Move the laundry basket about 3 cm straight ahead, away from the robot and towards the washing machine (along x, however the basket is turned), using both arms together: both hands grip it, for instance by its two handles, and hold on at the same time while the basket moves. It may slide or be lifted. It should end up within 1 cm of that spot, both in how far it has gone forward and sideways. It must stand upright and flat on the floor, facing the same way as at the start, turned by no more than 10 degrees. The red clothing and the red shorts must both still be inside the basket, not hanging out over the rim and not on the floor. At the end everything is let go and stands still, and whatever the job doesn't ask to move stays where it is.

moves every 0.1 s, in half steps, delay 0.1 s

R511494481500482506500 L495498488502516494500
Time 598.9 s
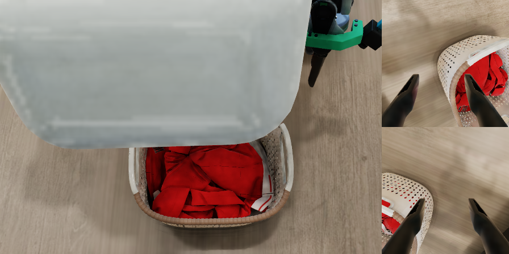C570 R448698350506595470476530592042e448616373 L554689344506593463473466410041e544609370

R524486463499466512500 L489494477505530490500
R535480442497448516500 L484494461507546484500
R543480432499436520500 L482496453507558480500
R546484424497432522500 L479500449507562480500
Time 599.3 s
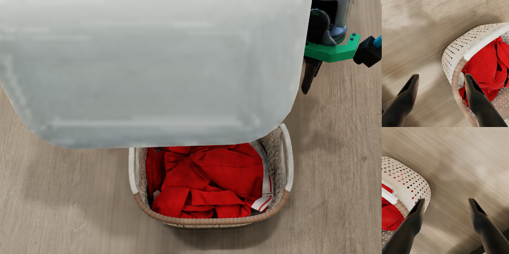C570 R454695340504596473442525577042e446618371 L551688337506594466442476422041e547610369

R546488422495432522500 L477504449509560480500
R546494420495432520500 L477510447507560480500
R546498420497432520500 L479514447507560482500
R544504420497432522500 L481520449509560480500
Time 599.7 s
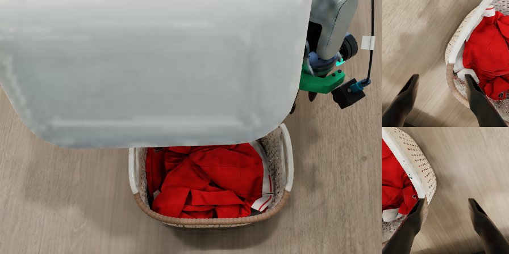C570 R465694325503596474409513538042e444624362 L546690328506595471412491454041e551614362

R544508420495432522500e514538429 L481524449509562478500
R535506434495446518500e523526449 L484522457505548484500
R530504454499464512500 L488518467503534488500
R515502475498482506500 L495510484502518494500
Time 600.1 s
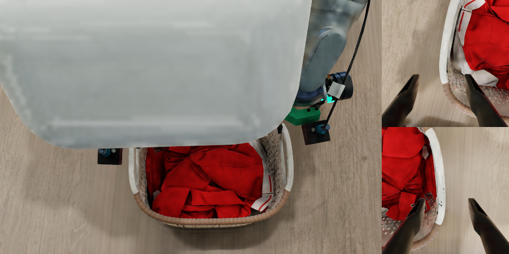C570 R472695312500596473400500499042e445630352 L543695320508596473401505487041e553619354

R505500490 L500502494
hold
hold
hold
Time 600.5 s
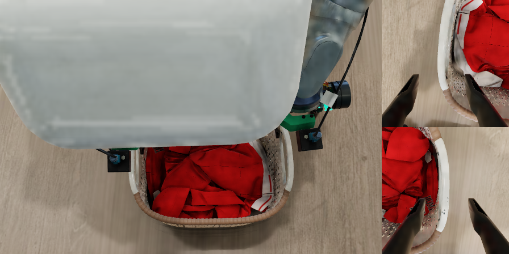C570 R472695311500596472400500497042e446631349 L543695319508596473401505490041e553620351

R502514500 L500512500504500500500
R502528500 L502526500508500502500
R502540500502500500495 L500538496506500502495
R502548500502500498495 L502544494506500500495
R500546498500500498491 L500544494506500502491
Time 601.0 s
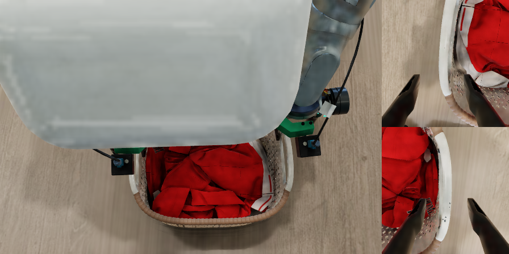C570 R473703311501596473400500496038e450632346 L544703319508597479401506490037e549623346

R500542498500500500493 L500540492502500502493
R500530498500500500488 L498526492502500500488
R502518496500502500491 L498516492500498500491
R500508498500502500472 L498508496500500500472
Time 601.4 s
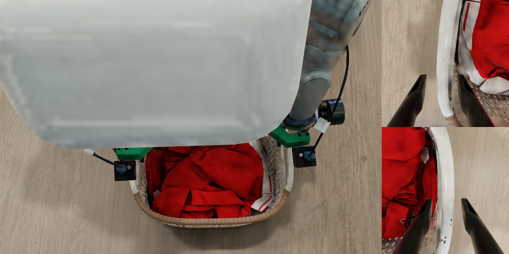C570 R472710311501596473400500496024e454633340 L544709319507598480401505491024e544625338

R502502498500500500476 L498502496500500500476
R500500500500500500489 L498500498500500500489
R500498500500500500491 L498500498500500500491
R500498500500500500491 L498500498500500500491
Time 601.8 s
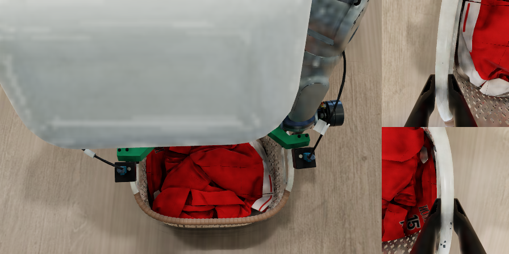C570 R473710311501596473400500497010e455633339 L544709319507598480401506491010e543626336

R500500500500500500491 L498500498500500502490
hold
hold
R500496496 L498496494
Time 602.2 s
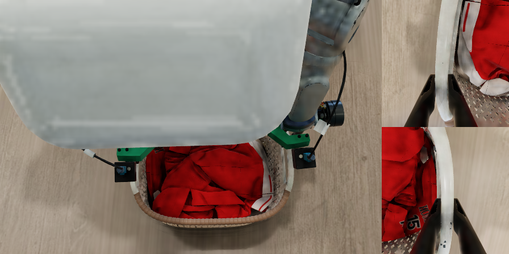C570 R473710311501596473400500497010e455633340 L544709319507598481401505491010e543626336

R500492494 L498492492
R499492486 L497492484
R499496480 L497496478
R498498470 L496498470
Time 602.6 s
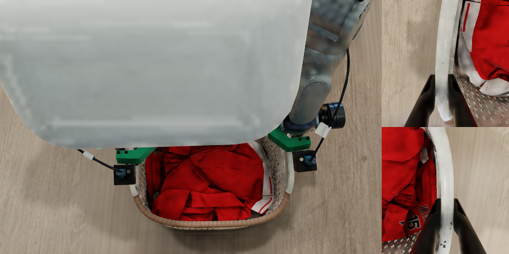C570 R472709308501596473400500497010e455633339 L544708316507598481401505491010e544625337

R498500470 L496498468
R501500478 L499498474
R499500484 L499500482
R500500492 L498500492
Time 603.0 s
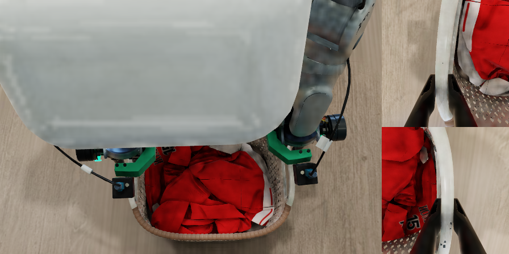C570 R472709304501596473400500497010e455633336 L544708311507598481401505491010e544626334

L498500496
hold
hold
R502502500 L500502498
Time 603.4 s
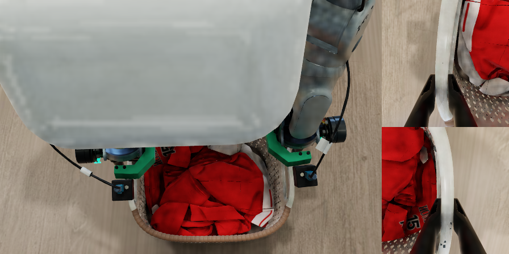C570 R472709304501596473400500497010e455633335 L543708311507598481401505491010e543626333

L500504498
R500504498 L498504496
R500504498 L498502498
R502504500 L500502498
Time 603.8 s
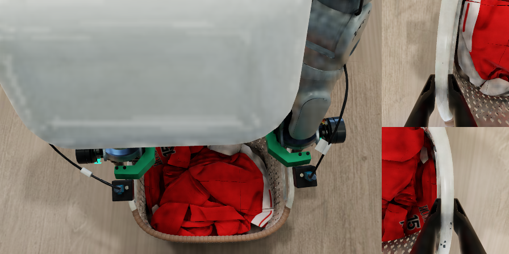C570 R472709303501596473400500497010e456633334 L543708311507598481401505491010e542626331

R502504500 L500504498
L498504498
hold
hold
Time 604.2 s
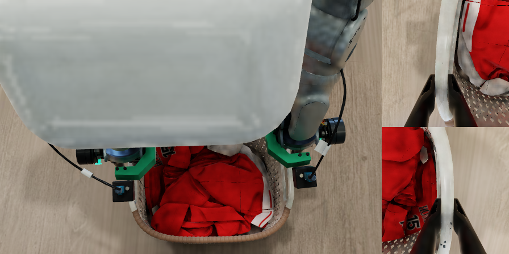C570 R472710303501596473400500497010e456633333 L543709311507598481401505491010e541626329

hold
hold
R500500502500500500532 L500498500498500500532
R500500502500500500532 L498498500498500500532
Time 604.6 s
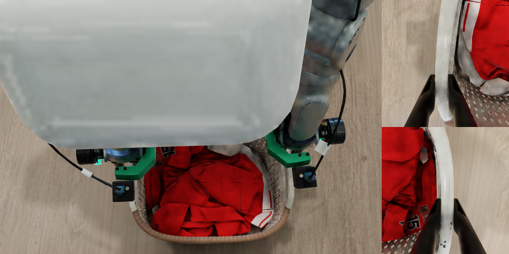C570 R472710303501596472400500497016e456633334 L543709310507598479401505491016e541626330

R500496502500500500524 L502496504502500500524
R498492502500500500506 L502492502502500500506
R494474502 L500474502
R494458502 L498458504
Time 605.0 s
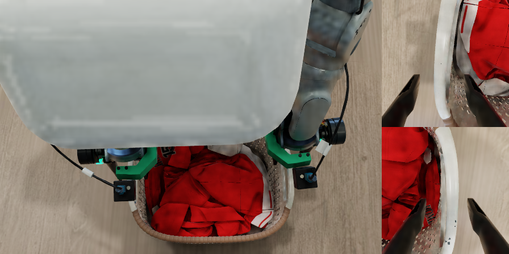C570 R473707303502596472400501497040e454633337 L543706310506598480401505490040e545625335

R494450504 L500448508
R492450504 L500446506
R494460504 L498458504
R494472502 L498470504
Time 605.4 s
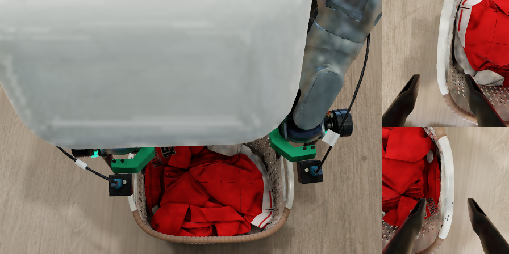C570 R473697303502596472400501497040e448632343 L543697310507598480401505490040e552622343

R496488502 L498484504
R494498502e504500508 L500494504
R496500502 L500496502
L498496502
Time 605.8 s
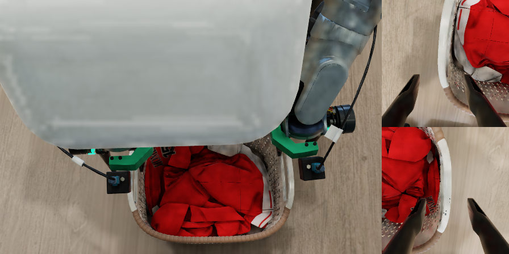C570 R472695303502596472400501496040e447632344 L543695310507598480401505491040e554621345

L498498504
hold
hold
hold
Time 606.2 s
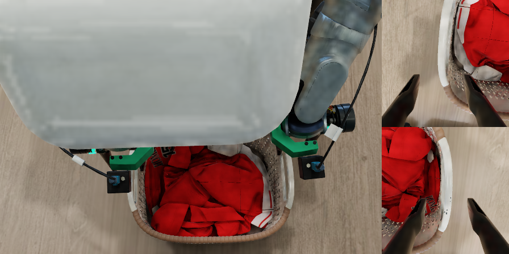C570 R473695303502596472400501497040e447632345 L543695311506598480401505491040e554621345

hold
hold
hold
hold
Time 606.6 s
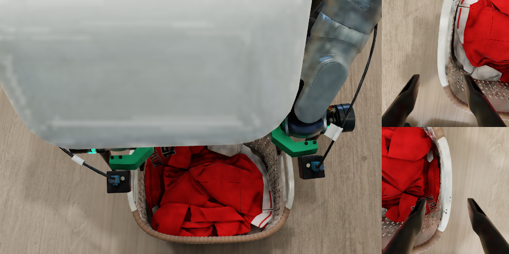C570 R472695303501596472400501497040e447632345 L543694311507598480401505491040e554621345

hold
hold
hold
hold
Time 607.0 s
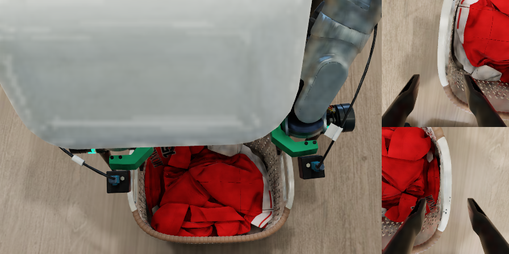C570 R472695303501596472400501497040e447632345 L543694311507598480401505491040e554621345

hold
hold
hold
hold
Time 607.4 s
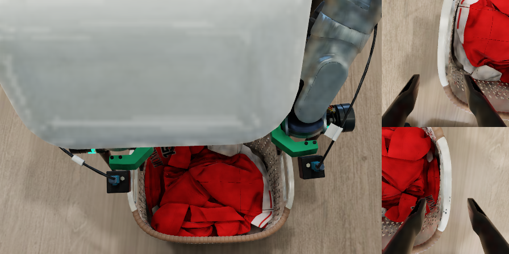C570 R472695303501596472400501497040e447632345 L543694311507598480401505491040e554621345

done
